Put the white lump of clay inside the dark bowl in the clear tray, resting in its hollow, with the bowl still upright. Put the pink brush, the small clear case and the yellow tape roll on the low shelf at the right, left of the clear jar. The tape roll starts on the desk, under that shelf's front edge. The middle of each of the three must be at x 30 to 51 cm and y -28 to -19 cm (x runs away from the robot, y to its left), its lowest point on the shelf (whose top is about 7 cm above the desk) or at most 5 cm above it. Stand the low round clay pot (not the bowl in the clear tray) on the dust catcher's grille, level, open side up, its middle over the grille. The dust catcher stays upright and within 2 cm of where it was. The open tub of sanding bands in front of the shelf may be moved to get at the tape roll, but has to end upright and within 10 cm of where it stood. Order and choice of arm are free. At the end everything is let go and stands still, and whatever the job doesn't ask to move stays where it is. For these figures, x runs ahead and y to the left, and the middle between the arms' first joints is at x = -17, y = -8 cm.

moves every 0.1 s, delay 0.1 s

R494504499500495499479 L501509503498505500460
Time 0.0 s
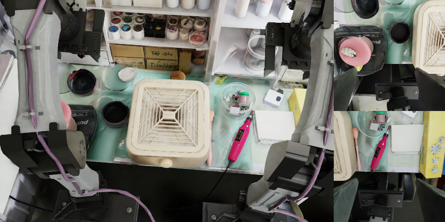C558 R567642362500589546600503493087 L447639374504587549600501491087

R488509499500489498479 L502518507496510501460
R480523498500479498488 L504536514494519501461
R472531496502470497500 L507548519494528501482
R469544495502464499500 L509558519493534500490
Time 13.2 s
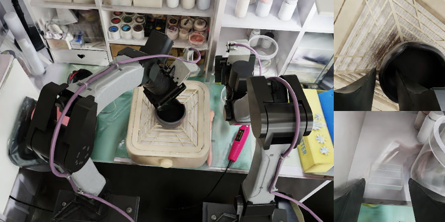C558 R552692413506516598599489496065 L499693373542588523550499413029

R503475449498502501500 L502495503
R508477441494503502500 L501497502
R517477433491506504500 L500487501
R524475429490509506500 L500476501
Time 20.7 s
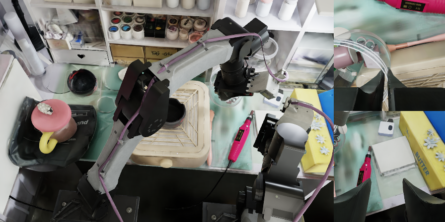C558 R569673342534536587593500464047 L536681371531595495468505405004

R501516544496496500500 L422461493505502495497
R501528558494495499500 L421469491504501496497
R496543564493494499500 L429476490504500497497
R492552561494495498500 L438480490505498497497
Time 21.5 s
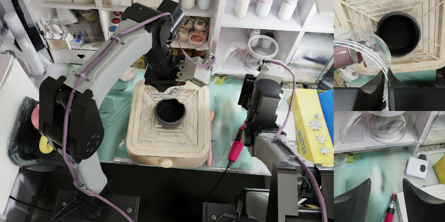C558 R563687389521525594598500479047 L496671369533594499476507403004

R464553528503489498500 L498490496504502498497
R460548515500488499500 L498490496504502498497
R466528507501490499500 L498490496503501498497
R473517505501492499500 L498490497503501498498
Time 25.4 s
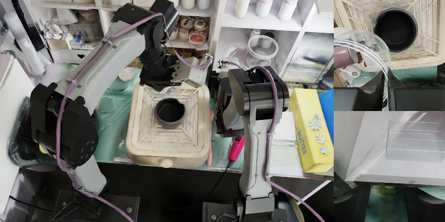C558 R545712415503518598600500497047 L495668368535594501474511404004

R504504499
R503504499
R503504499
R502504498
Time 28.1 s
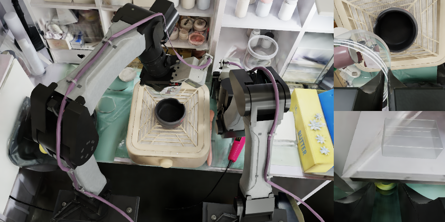C558 R546712411505521598600499495032 L495668368535594501474511404004

R502466468503501501490
R509461468506502501490
R514443477511505500490
R518426487515507500490
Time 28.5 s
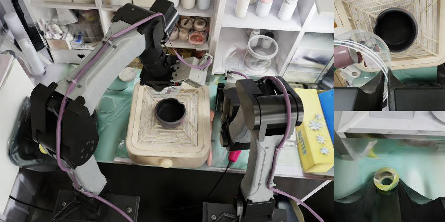C558 R551709394511530595599496490032 L495668368535594501474511404004

R507416511519505500490
R496418527520503500490
R488435533517500501490
R485440534517498502490
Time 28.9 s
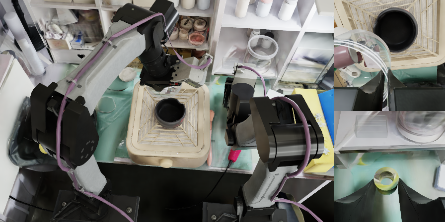C558 R555698397518524595598495482032 L495668368535594501474511404004

R484448526516496503490
R485455519514496503490
R485461515513495503490
R485461514513495503490
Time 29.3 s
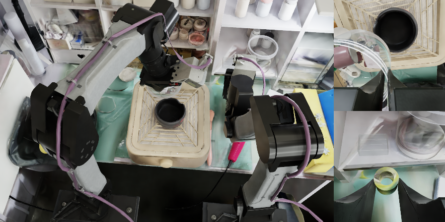C558 R555695400519522596598495481032 L495668368535594501474511404004

R485461514513495503490
R485461515513495502490
R487464512511496502490
R491473508508497502490
R495485503505498501490
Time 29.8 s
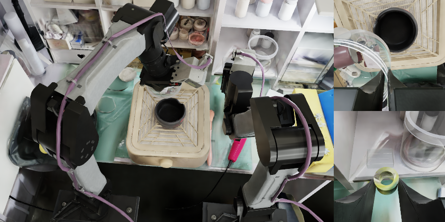C558 R552686403517513598599498483032 L495668368535594501474511404004

R497496501
R498500500
R498502500
hold
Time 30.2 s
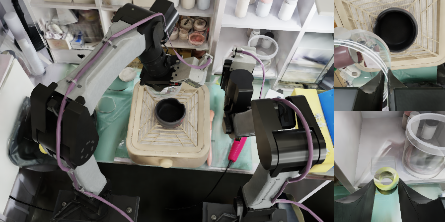C558 R551684403516511598599499484032 L495668368535594501474511404004

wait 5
R501502500
R501502500
R503505513
R505508524
R506508525
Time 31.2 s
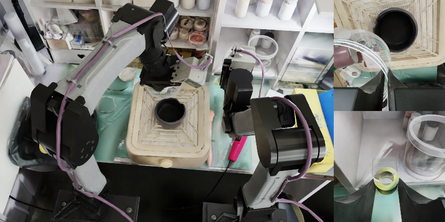C558 R550685407515510598599499485032 L495668368535594501474511404004

R506509522
R508507519
R508508519
R508508515
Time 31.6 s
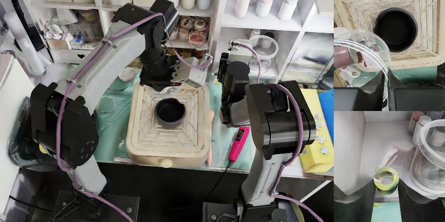C558 R550687414514511598599499486032 L495668368535594501474511404004

R509505511
R509506508
R509508507
R508511506
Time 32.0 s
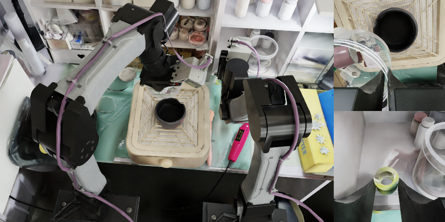C558 R550689416513510599599499487032 L495668368535594501474511404004

R509512506
R509511507
R509508506
R509506504
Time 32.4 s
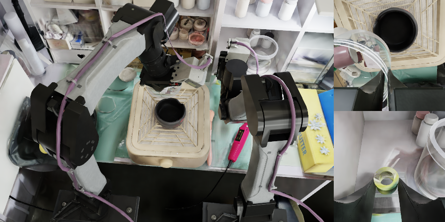C558 R550690418513510599599499487032 L495668368535594501474511404004

R509506502
R509506501
R508506501
R507506500
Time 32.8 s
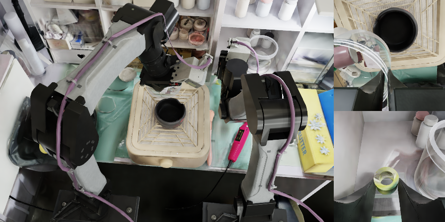C558 R551690418514510599599500486032 L495668368535594501474511404004

R505505499
R504505499
R502505499
R502505499
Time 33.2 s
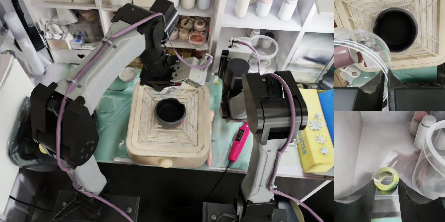C558 R552690419514510599599500486032 L495668368535594501474511404004

R501505498
R501505498
R501504498
R501504498
R501504499
R501504498
R501504499
R501504499
R501504499
R501503499
R501503499
R501503499
R501503499
R501503499
R501503499499500500525
R501503499499500500525
R501502499499500500521
R494502499
R493501499
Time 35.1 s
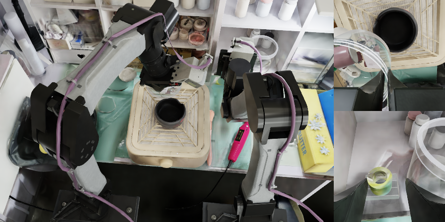C558 R554691419517510598599499483056 L495668368535594501474511404004

R495500500
R496500499
R497500500
R497500500
R496497492
R494495485
R493492474501499500500
R492489467
R493487458500499500500
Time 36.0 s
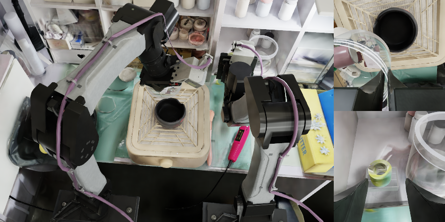C558 R553691412515512598599499485056 L495668368535594501474511404004

R494482453500500500500
R509465451496499500500
R522456451490498501500
R527446450492498504500
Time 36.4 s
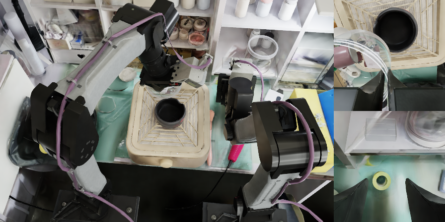C558 R554698390513538591599495489056 L495668368535594501474511404004

R526443451495498505500
R519447451498498506500
R516445453501500507500
R513442455505503506500 L512501502500501500497
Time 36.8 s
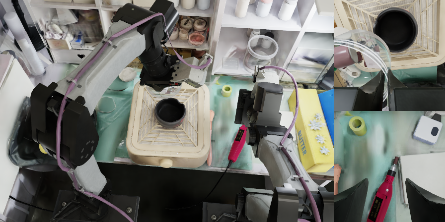C558 R563693361511563577599502484056 L496668368535594501474511404004

R512444454506505505500 L524501503500503501497
R510449460508507503500 L548502507501505501497
R509454466509508501500 L567499512503506500497
R507459479511506499500 L577502514504503499497
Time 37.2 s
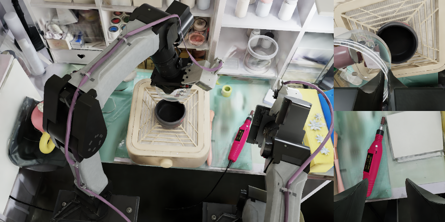C558 R565686344513568572596509475056 L508671368533594496466508406004

R507464487511505497500 L579506515504500499498
R505468498511502496500 L577509514503497499498
R505470504511500495500 L577510514503496499498
R505472507511499494500 L568517512504495499498
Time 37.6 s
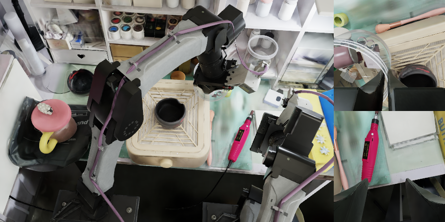C558 R565684339514568572595512470056 L535676371534594495462509408004

R505473507510500494500 L559525509503495500498
R505473507510500494500 L542536507503495500498
R506473507510501494500 L531543507504495499498
R505479506508500495500 L514542503503496500498
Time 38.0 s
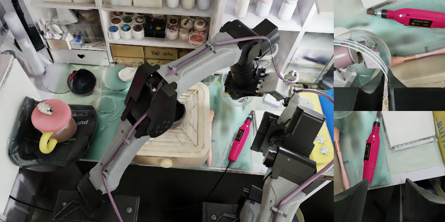C558 R565681340515565575595511471056 L553688373536593498464512408004

R504487504505500496500 L502544499501497503498
R503493503503500498500 L498541498500498503498
R502496502 L499536500501498502498
R501498501 L499528499
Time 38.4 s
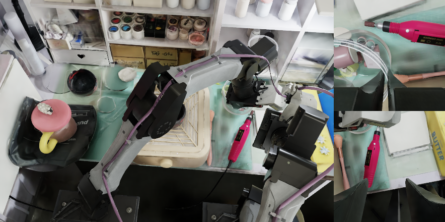C558 R566678340517561577595510472056 L554702373536593498465511407004

L499522499
L499514500
L500508500
L500505501
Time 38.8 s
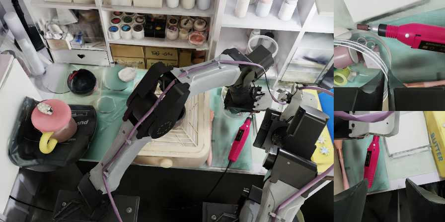C558 R566677341517561578595510472056 L553707373535594498465511407004

L500505501
L500505501
L500505501
L500504500
L500503500
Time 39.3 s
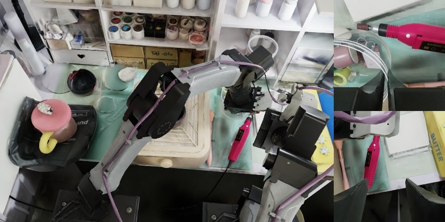C558 R566677341517561578595510472056 L553707373535594499466512407004

hold
hold
hold
R500500500500500500494 L500491500
R500500500500500500494 L500481500
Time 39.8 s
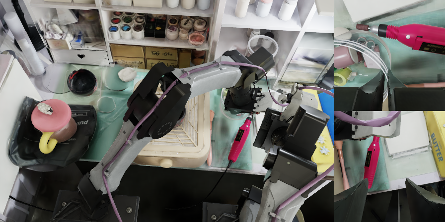C558 R566677341517561578595510472054 L553707373534594499466512407004

L501466501
L505452503
L505437507503500495498
L499430507503500495498
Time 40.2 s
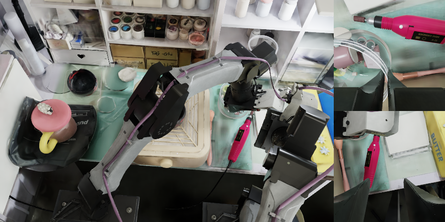C558 R566677341517561578595510472050 L551698371530595497466508406004

L484432506503500495498
L471436506504501494498
L451445504504501495498
L438444501504501493498
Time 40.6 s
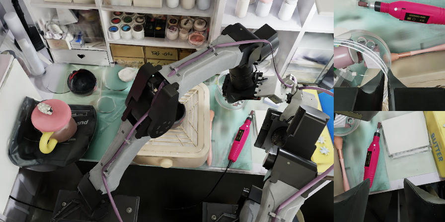C558 R566677341517561578595510472050 L543685372528596497467506406004

R500504512500498500500 L430450496504502493498
R499508524500495500500 L429459493503503494498
R495523544499491500500 L430468490502503494498
R491538557498488499500 L431474489501502495498
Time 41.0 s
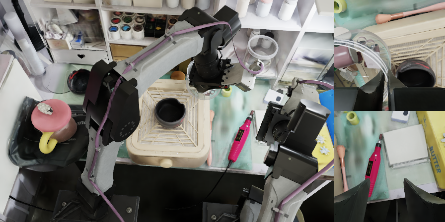C558 R567674351514553584598507479050 L518674371530595499470509405004

R485551561497490499500 L439478489501500495498
R482557559498492499500 L447481490502499494498
R476559555501494498500 L463485490502500494498
R472563550502495498500 L473487491501501495498
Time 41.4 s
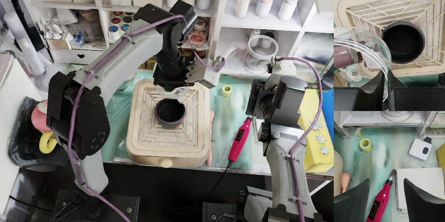C558 R561686381502541591600503497050 L498671369531595501476509403004

R469560539503495498500 L487488492501502495498
R469558530503496499500 L494489494501503495498
R474549515501498500500 L499489494501503495498
R479542505498499500500 L499488494502502495498
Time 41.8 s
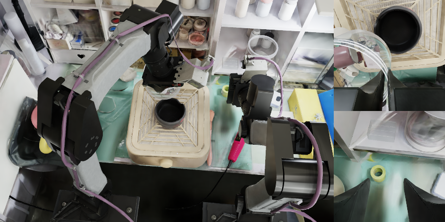C558 R551697395495529595600499505050 L496671369531595500475509404004

R489531495496501501500 L499488494502502496498
R495523492495502501500 L499488494502502496498
R498519490494502501500 L500490496501501496498
R497517490494502501500 L500494498
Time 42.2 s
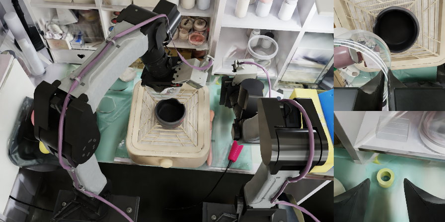C558 R550699396495529596600499506050 L495669368534594501474511404004

R497517490494502501500 L500498499
R497517490494502501500
R498516490495501501500
R499512493496501501500
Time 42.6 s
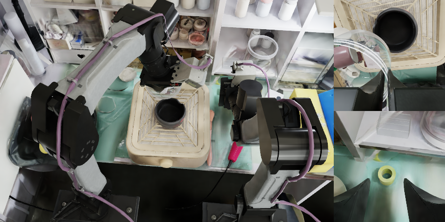C558 R549702395496532595600499505050 L496669368535594501474511404004

R499506497
R499501499
hold
hold
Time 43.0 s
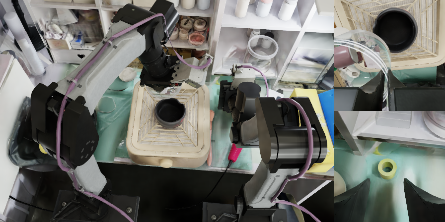C558 R549703394496533594600500504050 L496668368535594501474511404004

hold
R500507506
R500514511
R500513512
R499506515
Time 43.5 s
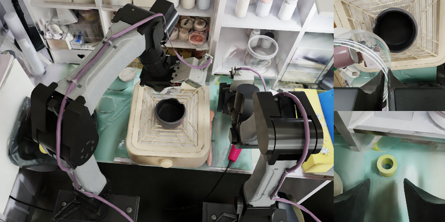C558 R549710394496538593600500504050 L495668368535594501474511404004

R499498520505500500500
R499498520505500500500
R500498515504500500500
R500496514504500500500
